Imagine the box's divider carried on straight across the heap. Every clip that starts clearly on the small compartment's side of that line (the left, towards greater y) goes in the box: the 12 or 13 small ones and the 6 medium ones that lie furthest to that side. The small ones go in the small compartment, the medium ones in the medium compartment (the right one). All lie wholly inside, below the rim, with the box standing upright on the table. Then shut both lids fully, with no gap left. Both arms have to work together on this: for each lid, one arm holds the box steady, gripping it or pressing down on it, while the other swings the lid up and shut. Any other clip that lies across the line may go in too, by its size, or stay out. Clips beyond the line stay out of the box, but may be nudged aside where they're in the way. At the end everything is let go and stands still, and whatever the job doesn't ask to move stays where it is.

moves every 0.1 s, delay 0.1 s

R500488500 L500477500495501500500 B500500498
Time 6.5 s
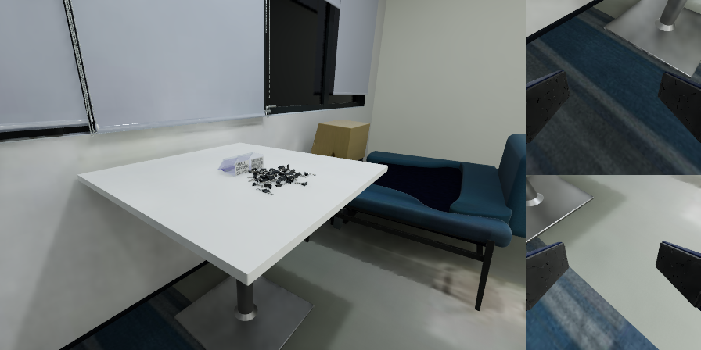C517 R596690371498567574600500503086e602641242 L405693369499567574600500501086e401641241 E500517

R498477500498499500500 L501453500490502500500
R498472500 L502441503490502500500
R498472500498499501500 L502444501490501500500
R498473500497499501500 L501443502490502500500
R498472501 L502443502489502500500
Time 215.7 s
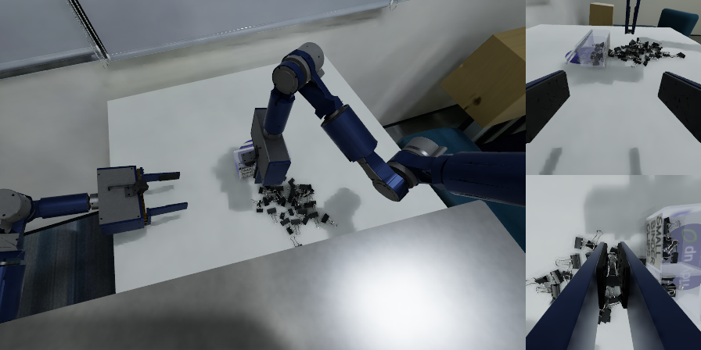C559 R500648333483598497480500598008e569608309 L452647324587535533536500407086e397632230 E486558

R496499513500500503500
R496500513500499503500
R496500514499499503500
R495499514499499503500
R496499513499499503500
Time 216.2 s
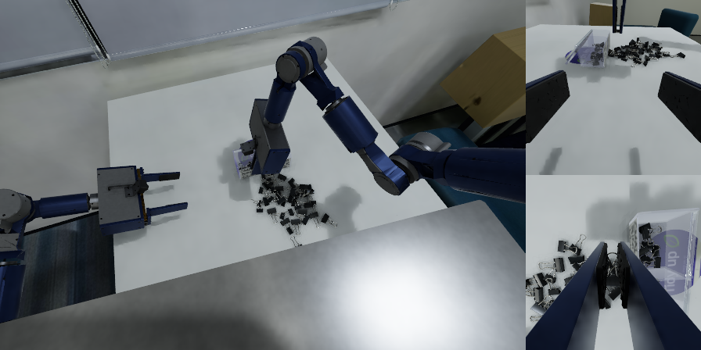C559 R498648340478597496479500598008e569606312 L452647324587535533536500407086e397632230 E486558

R496500513
R496500514500500503500
R496499513500499503500
R496499513499499503500
R495499514499499503500
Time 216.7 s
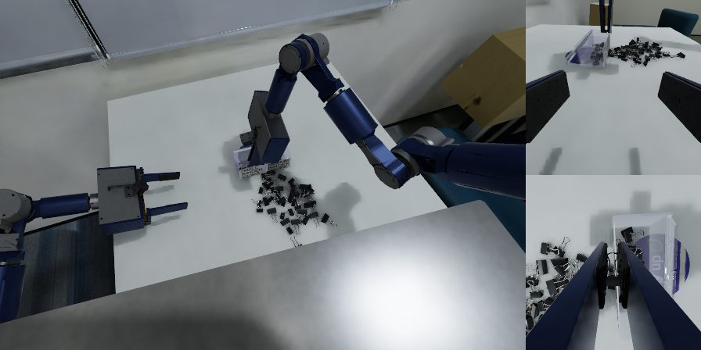C559 R496648347473596494477500597008e569603314 L452647324587535533536500407086e397632230 E486558

R496499514499500503500
R496499513500500503500
R496501513500499502500
R496502513499499502500
R497506509
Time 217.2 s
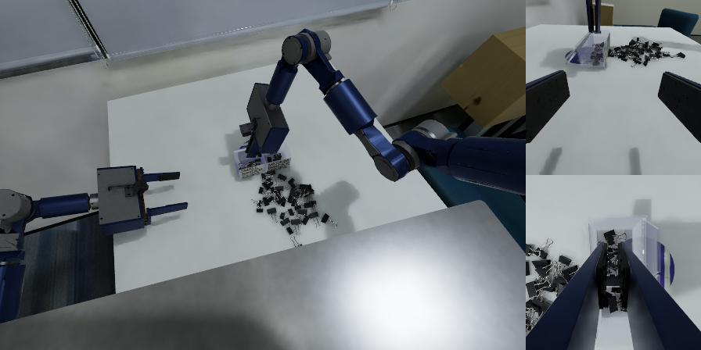C559 R495648354469595493476500597008e568601316 L452647324587535533536500407086e397632230 E486558

R498511504
R499513501
R500512500
R500508500
R500506500
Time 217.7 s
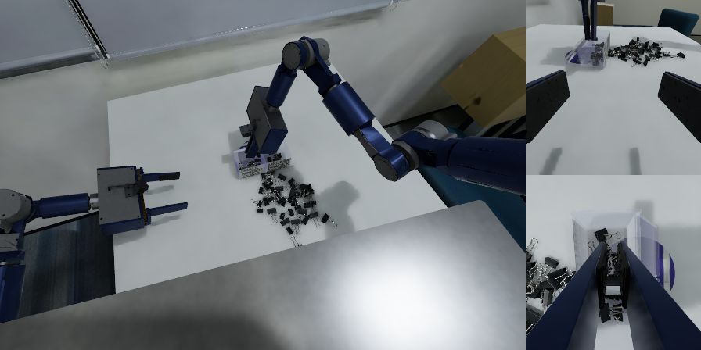C559 R494653356468594492476500597008e568601316 L452647324587535533536500407086e397632230 E486558

R500507500
R500507500
R500506500
R500503500500500501507
R500501500500500501507
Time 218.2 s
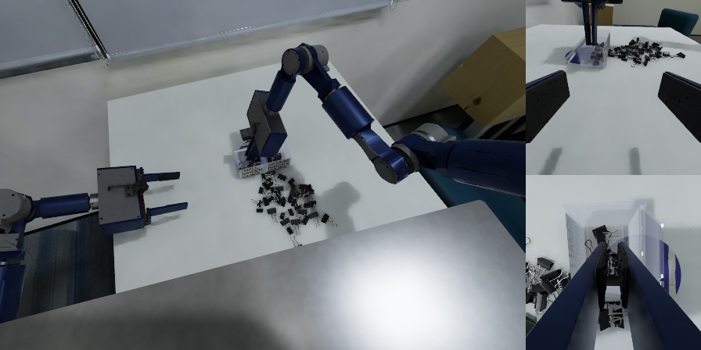C559 R494656356467594492476500597010e568602315 L452647324587535533536500407086e397632230 E486558

hold
hold
hold
hold
R500492500
R500484500
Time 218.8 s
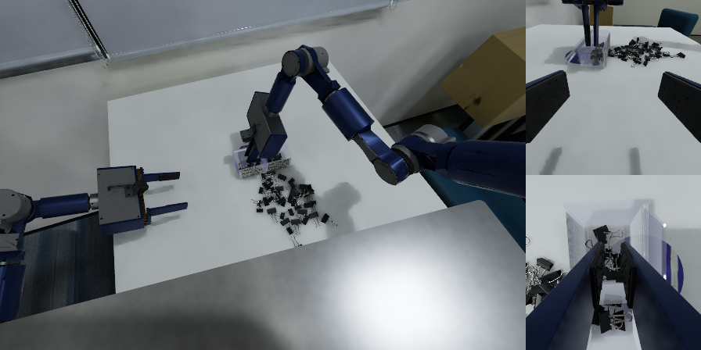C559 R493656356467594492475500597014e568602315 L452647324587535533536500407086e397632230 E486558

R500480501
R500480500
R500489500
R500497500
hold
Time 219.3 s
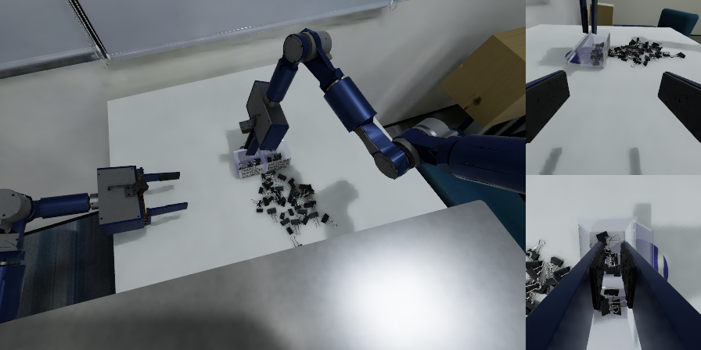C559 R494648356467594493475499597014e568600316 L452647324587535533536500407086e397632230 E486558

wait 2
R500500494500503498500
R501501489501506496500
R502501486501506496500
R501501488501505497500
R501501488501506497500
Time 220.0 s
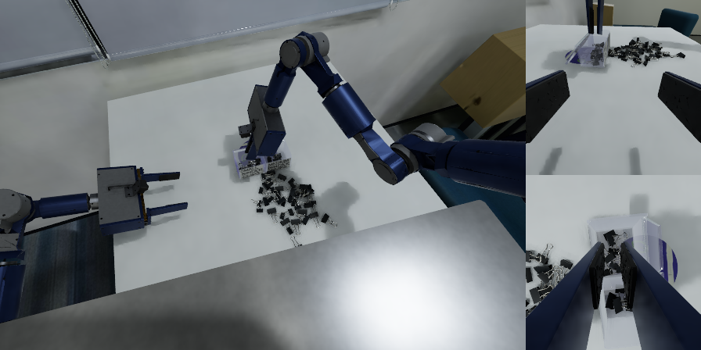C559 R494649352471596496483499599014e568602314 L452647324587535533536500407086e397632230 E486558

R502501486500507496500
R502501486500506496500
R501501488501505497500
R501501488500506497500
R502502486500507496500
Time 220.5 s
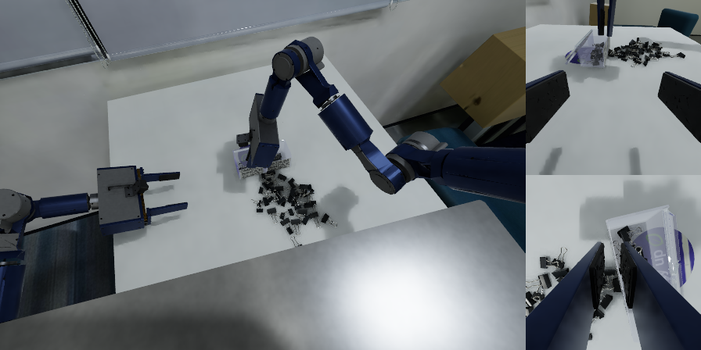C559 R495649346477597500495499600014e566605311 L452647324587535533536500407086e397632230 E486558

R502501486500506496500
R501501488500505497500
R501502489500506497500
R501504488500506496500
R501507488500506496500
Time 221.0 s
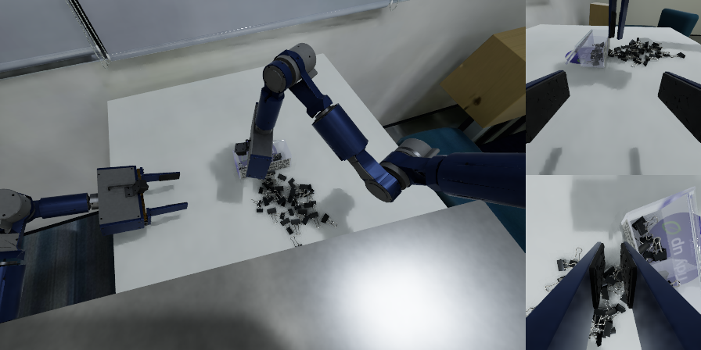C559 R496650339483599502507499600014e564607308 L452647324587535533536500407086e397632230 E486558

R501509489500507496500
R501509490499507496500
R501507490499506497500
R501507491500505497500
R501507492500504497500
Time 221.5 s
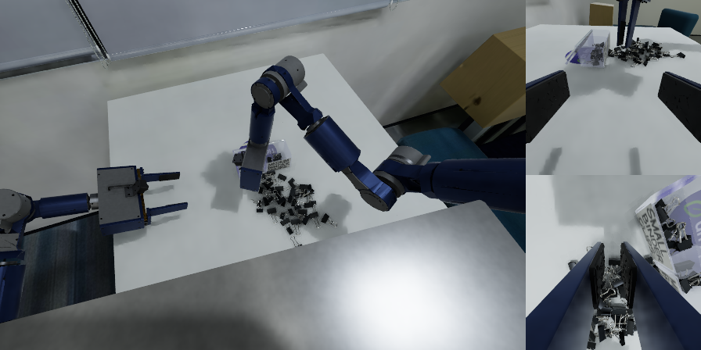C559 R496655334490599503519499598014e561609304 L452647324587535533536500407086e397632230 E486558

R501506493499504498500
R501505494499504498500
R501505494500504498500
R500504495500503498500
R500503496
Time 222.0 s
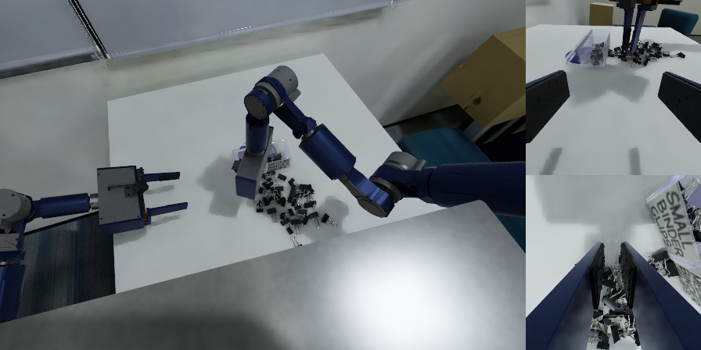C559 R497658330494600503526499596014e560610302 L452647324587535533536500407086e397632230 E486558

R500503496499502499500
R500503496499503499500
R500502497500502499500
R501503497500502499500
R501503497500502499500
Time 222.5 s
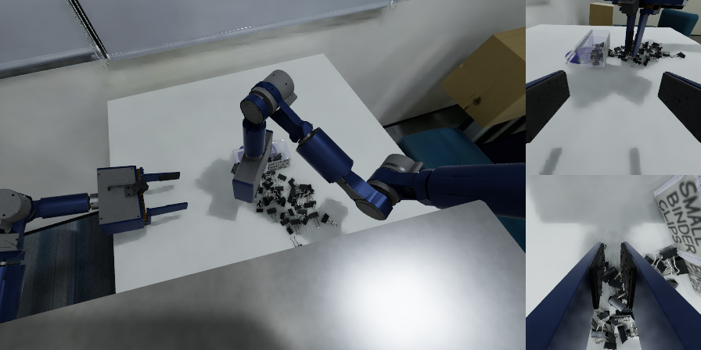C559 R497659329496600502530499595014e559611301 L452647324587535533536500407086e397632230 E486558

R500503496500502499500
R500502497499502499500
R501502497499502499500
R501503497500502498500
R500503496500502498500
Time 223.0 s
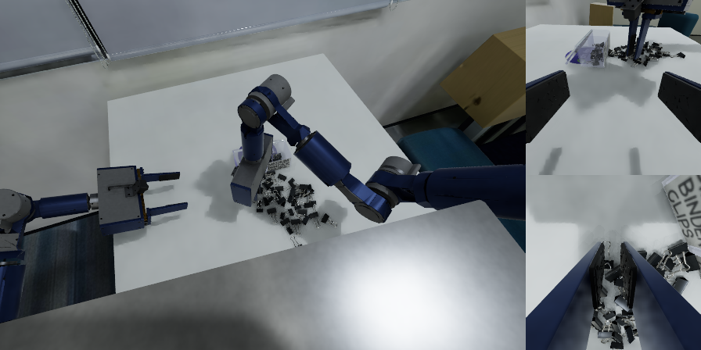C559 R497660327498600501534499594014e558611300 L452647324587535533536500407086e397632230 E486558

R500502496500502499500
R500503497499502499500
R500502498
hold
hold
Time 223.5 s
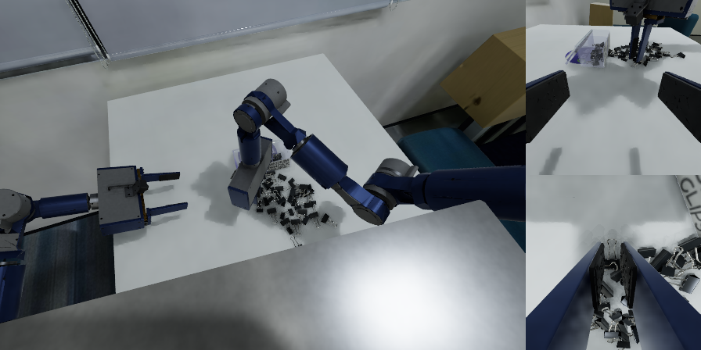C559 R497662325501600500536499593014e557611299 L452647324587535533536500407086e397632230 E486558

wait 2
R499501501
R497501501
R497501501
R496502501
R497502501
R498502500
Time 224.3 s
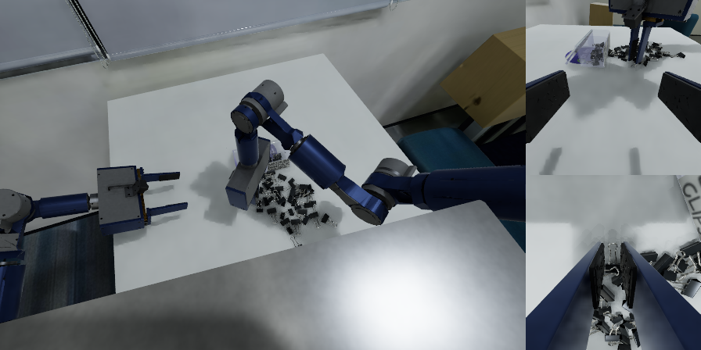C559 R496663325501600500537500593014e556611298 L452647324587535533536500407086e397632230 E486558

R499503500
R499503501
R499503501
R499504500
R499504500
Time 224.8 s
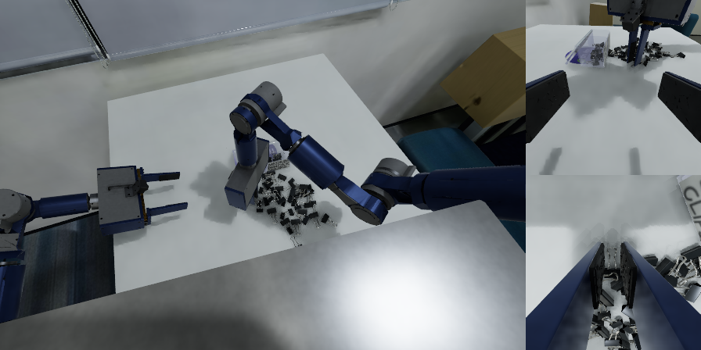C559 R495664326501600500537499593014e556611298 L452647324587535533536500407086e397632230 E486558

R500504500
R500503500
R500504499
R500504500
R500504500
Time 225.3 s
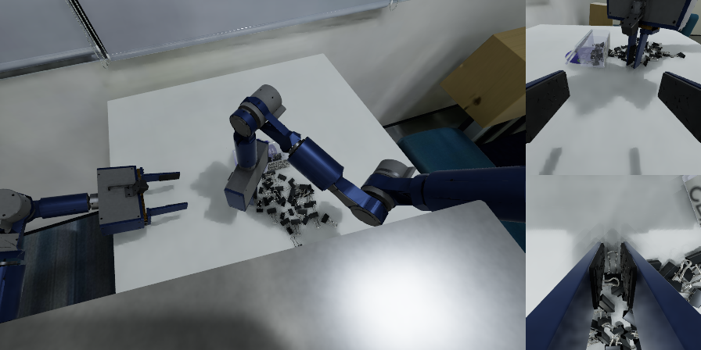C559 R495666326500600500537500593014e556611298 L452647324587535533536500407086e397632230 E486558

R500504500
R500502500
hold
hold
hold
R500500500500500500491
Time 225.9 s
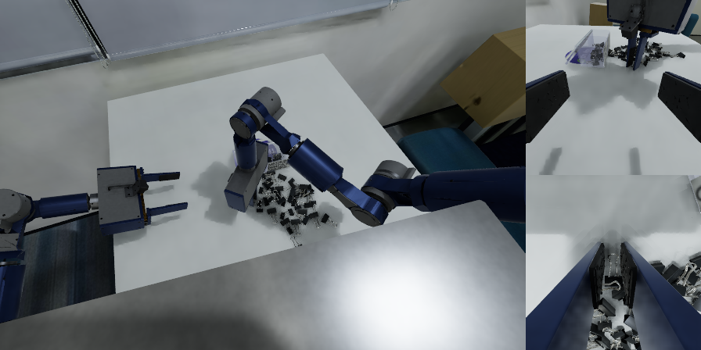C559 R495667326500600500537500593014e556612298 L452647324587535533536500407086e397632230 E486558

R500500500500501500491
hold
hold
hold
R500494500
R500487500
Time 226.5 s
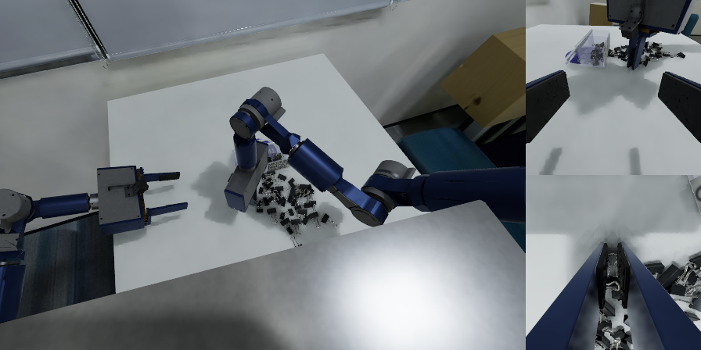C559 R495667326501600500537500593008e556611298 L452647324587535533536500407086e397632230 E486558

R500478506
R499470513
R498465517
R498463519
R498478512
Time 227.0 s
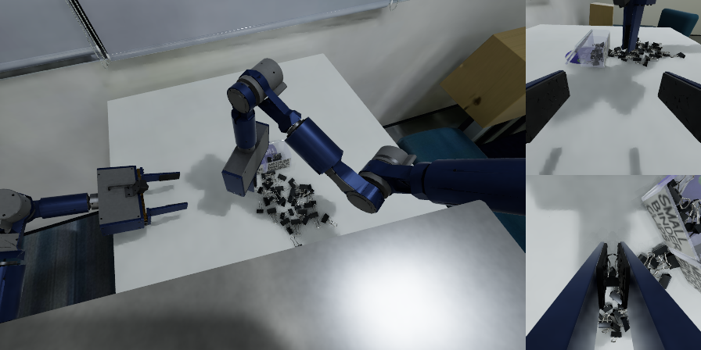C559 R495653332501600501538499593008e553605302 L452647324587535533536500407086e397632230 E486558

R499494503
hold
hold
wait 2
R499500505501506501500
R497499511502513503500
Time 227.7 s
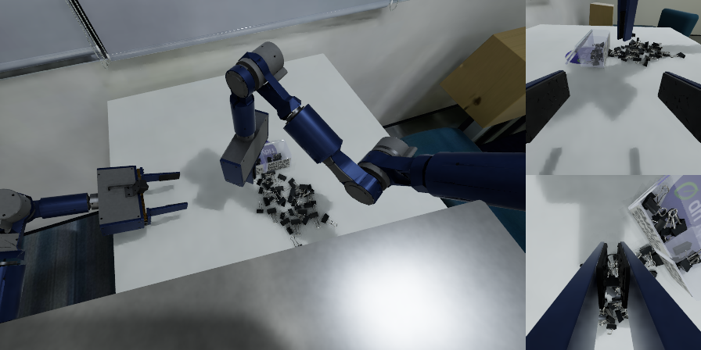C559 R495650334501600501539499592008e552602305 L452647324587535533536500407086e397632230 E486558

R497499514502515503500
R498500513501514502500
R497499513501514502500
R497499513502515503500
R497499513502515503500
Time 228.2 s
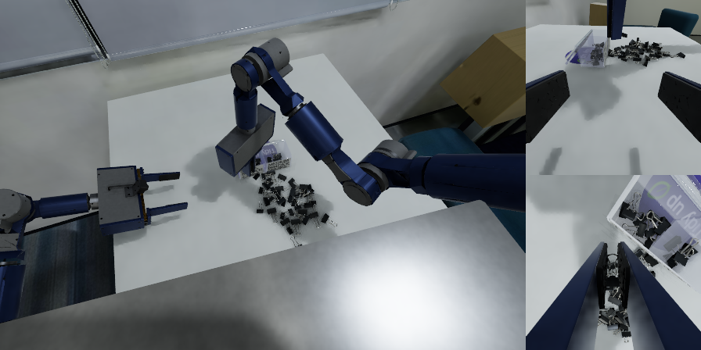C559 R494649341496600504562499578008e551602304 L452647324587535533536500407086e397632230 E486558

R497500513502515502500
R497499513502515502500
R497499513502515502500
R498499513502515502500
R498499513503514501500
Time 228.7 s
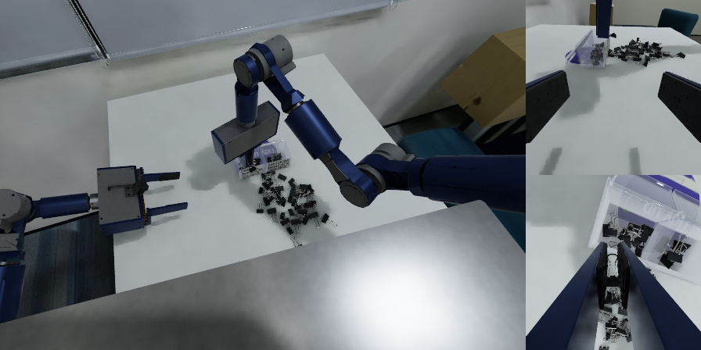C559 R492649348494599510582499557008e549602303 L452647324587535533536500407086e397632230 E486558

R497499513503514501500
R497499513503515502500
R497501513502515501500
R497502512502514501500
R498506508502508501500
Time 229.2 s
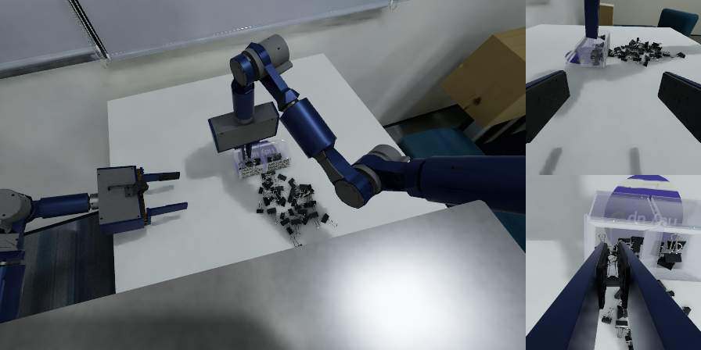C559 R491650354496599516595499533008e547601302 L452647324587535533536500407086e397632230 E486558

R499511504501503500500
R500513501
R500512500
R501508500
R501505500
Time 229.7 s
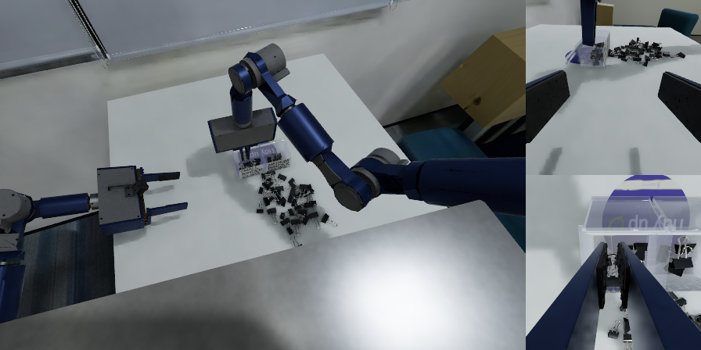C559 R490654356495598517596500528008e546601301 L452647324587535533536500407086e397632230 E486558

R500505500
R500506500
R500506500
R500503500500500500507
R500501500500500500507
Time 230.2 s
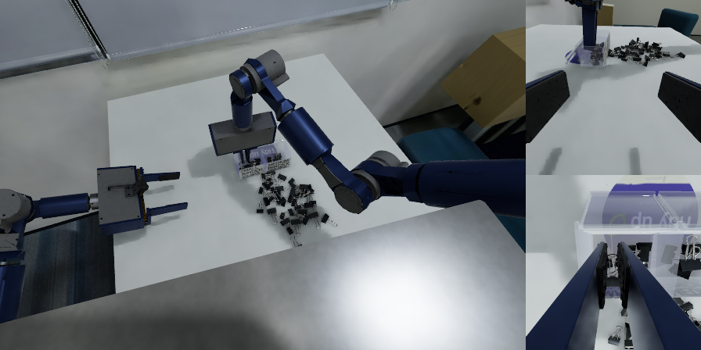C559 R490657356495598517596500528010e547602300 L452647324587535533536500407086e397632230 E486558

hold
hold
hold
hold
R500491501
R500483501
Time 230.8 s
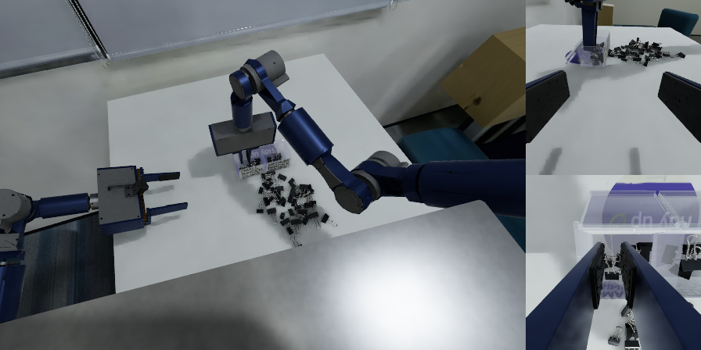C559 R490657356496598517596500528014e547602300 L452647324587535533536500407086e397632230 E486558

R500480500
R500480500
R499488500
R499497500
hold
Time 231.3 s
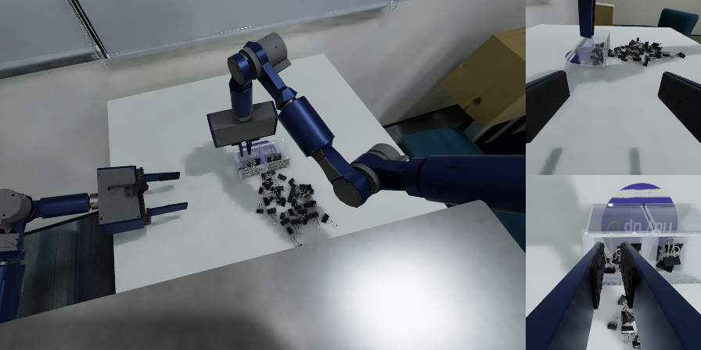C559 R491649357496598518596499527014e546600302 L452647324587535533536500407086e397632230 E486558

hold
hold
R503500495499499500524
R506500489499498500524
R506501487499498500507
R506502487499497499500
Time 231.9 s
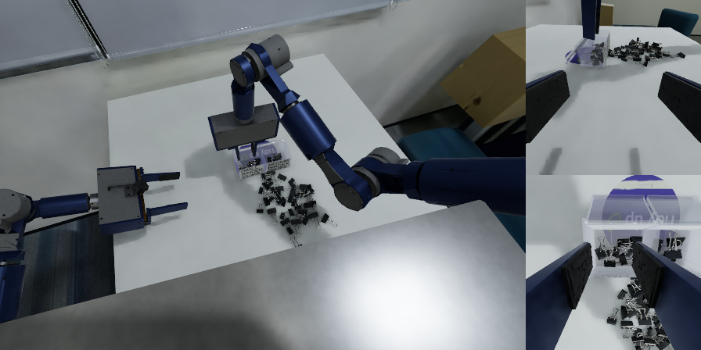C559 R491649353495599517596500529038e547601301 L452647324587535533536500407086e397632230 E486558

R507501488498497499500
R507501488498498500500
R507501487499498500500
R505501489499498499500
R505502490499497499500
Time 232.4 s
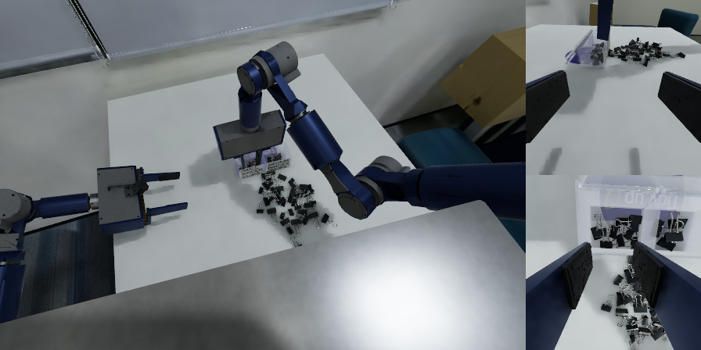C559 R495650347496599514594500533038e549606299 L452647324587535533536500407086e397632230 E486558

R506501488499497500500
R507501487498498500500
R506502489498498499500
R506502489499497499500
R506503488
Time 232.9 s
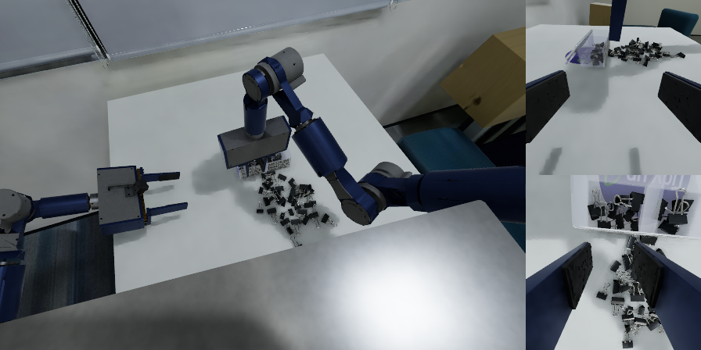C559 R498650341496599511593500537038e551609297 L452647324587535533536500407086e397632230 E486558

R506504488499498499500
R506505488498497499500
R506506488498497500500
R507506488499497500500
R507505488499497499500
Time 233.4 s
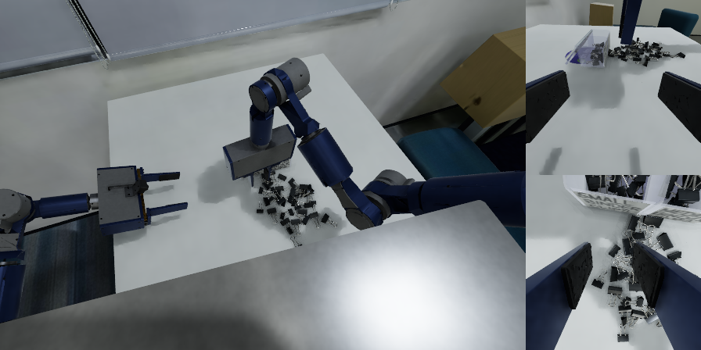C559 R501653334496600509591500542038e554613295 L452647324587535533536500407086e397632230 E486558

R506505488498498499500
R506506488498498499500
R505505491
R505504491499497499500
R506505489499497499500
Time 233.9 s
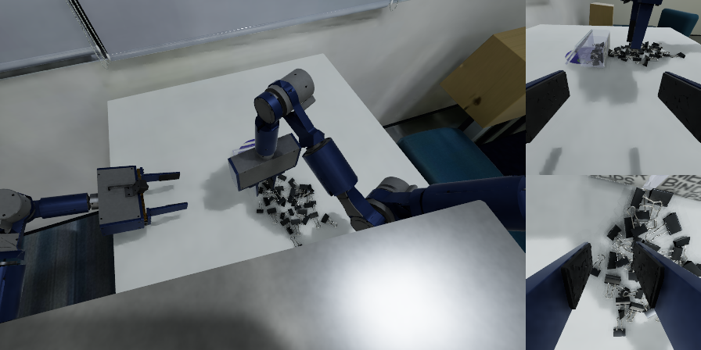C559 R504655329498600506589499545038e557616292 L452647324587535533536500407086e397632230 E486558

R506505488499497500500
R506505489499498500500
R506505490499498499500
R505504491
R504503492499498499500
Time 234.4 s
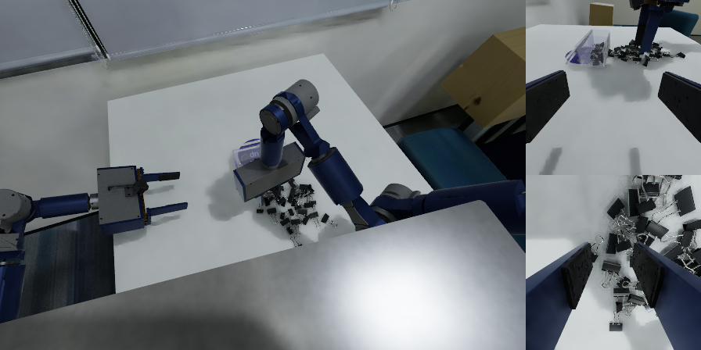C559 R507658323498600505587499549038e559619290 L452647324587535533536500407086e397632230 E486558

R503503493
R503503494499498500500
R503503494
R503502495
R502502496499499499500
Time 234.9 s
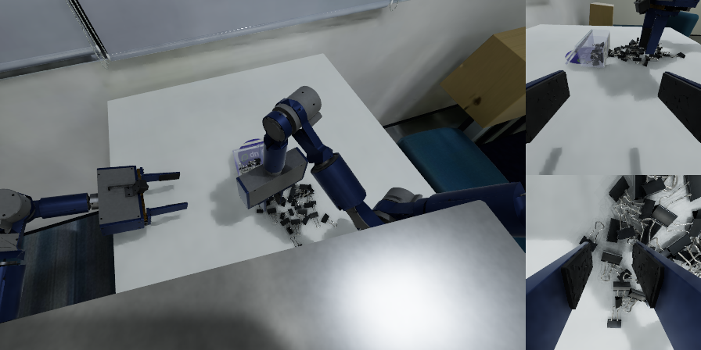C559 R508659320499600503586499552038e561620289 L452647324587535533536500407086e397632230 E486558

R502502496
R502502496
R502501496
R502501497500499500500
R502502497
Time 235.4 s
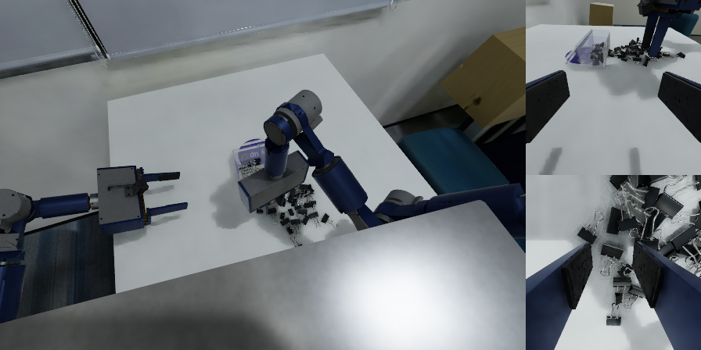C559 R509660318500600502585499553038e562621288 L452647324587535533536500407086e397632230 E486558

R502502496499499500500
R502502496
R502501497500499499500
R502501496
R502501496499499500500
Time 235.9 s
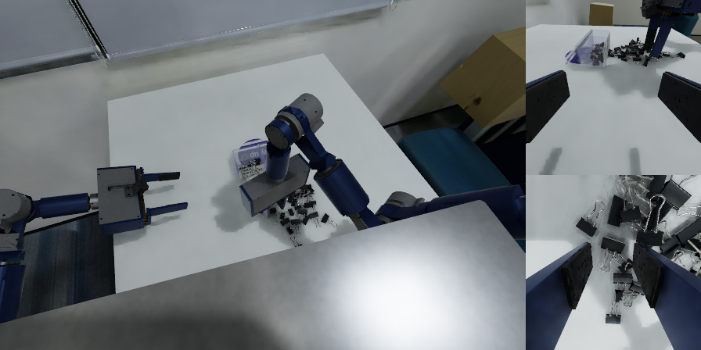C559 R510661316500600502584499554038e563622287 L452647324587535533536500407086e397632230 E486558

R502502497
R501501497
hold
hold
hold
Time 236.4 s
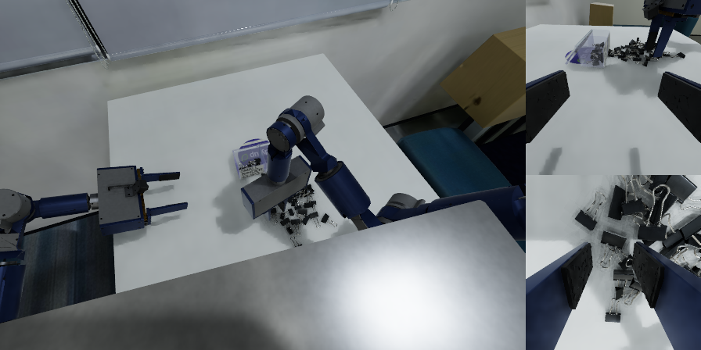C559 R511662315500600501584499555038e563622286 L452647324587535533536500407086e397632230 E486558

hold
R499501502500496500494
R499502503500493500494
R498502503500493500500
R498502503500494500500
R499501502500496500500
R500502501
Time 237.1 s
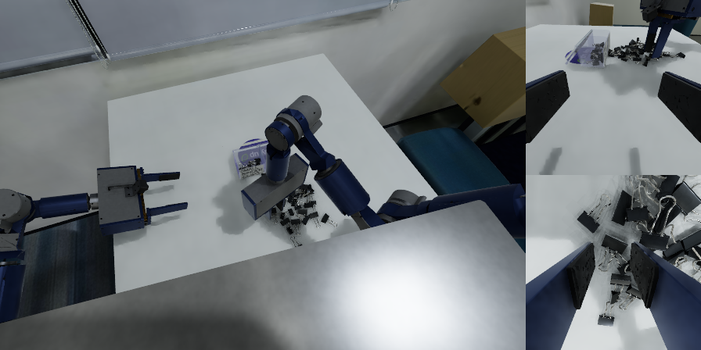C559 R510662316500600500578500563033e564622288 L452647324587535533536500407086e397632230 E486558

R499503501500498500500
R500504501
R500503501500498500500
R500503501
R500504500
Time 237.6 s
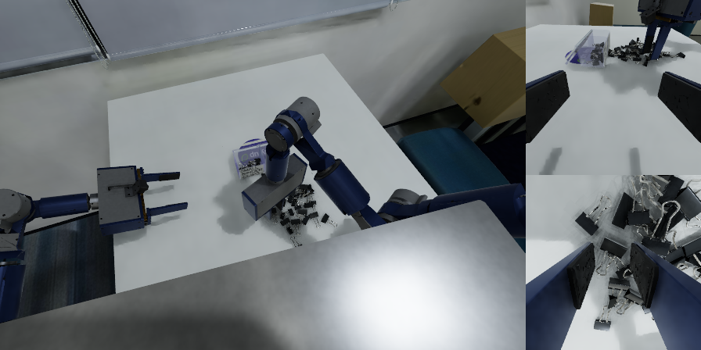C559 R510664316500600501575500566033e565622288 L452647324587535533536500407086e397632230 E486558

R500504500
R500503500
R500503500
R500504500
R500504500
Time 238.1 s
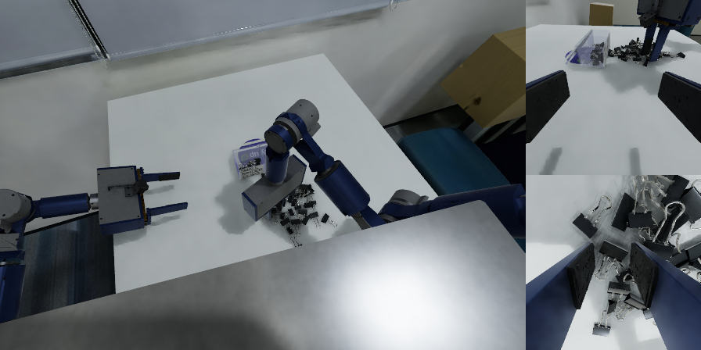C559 R510666317500600501575500566033e565622288 L452647324587535533536500407086e397632230 E486558

R500503500
hold
hold
hold
hold
R500500500500500500481
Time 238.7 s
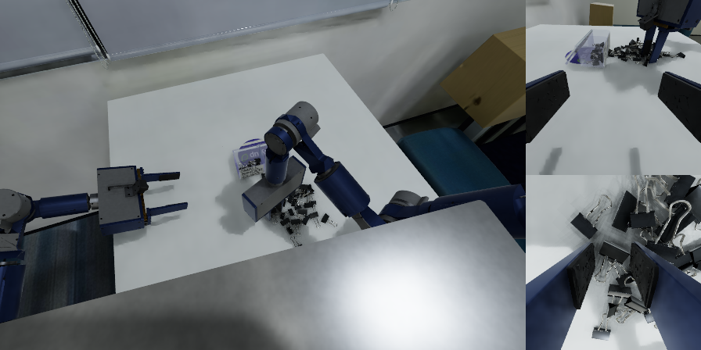C559 R510667317500600501575500566033e566623288 L452647324587535533536500407086e397632230 E486558

R500500500500500500481
R500500500500500500488
R500500500500500500488
R500500500500500500488
R500493500
R500486501
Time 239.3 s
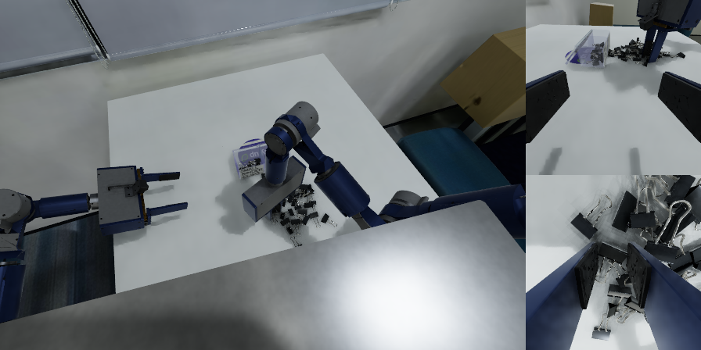C559 R510667316500600500575500566027e565622288 L452647324587535533536500407086e397632230 E486558

R500477509
R500471517
R500467523
R501465526
R500479515
